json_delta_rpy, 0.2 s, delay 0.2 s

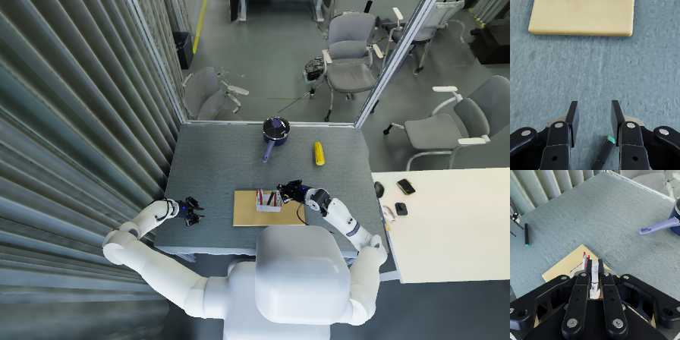R 435 -38 278, 47 65 -59, 76 -65 -10, 11. L 362 338 119, 18 -52 -84, -98 -13 -13, 33. Camera 2 47 1259, 47 3 -88, 3 -100 -2

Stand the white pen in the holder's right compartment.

{"right": {"position": {"x": -0.9, "y": 0.1, "z": -23.1}, "rotation": {"roll": 0.0, "pitch": 0.1, "yaw": 0.1}, "grip": 0.00}, "left": {"position": {"x": 3.5, "y": 23.9, "z": -12.4}, "rotation": {"roll": 3.9, "pitch": 0.8, "yaw": -4.6}, "grip": 0.39}}
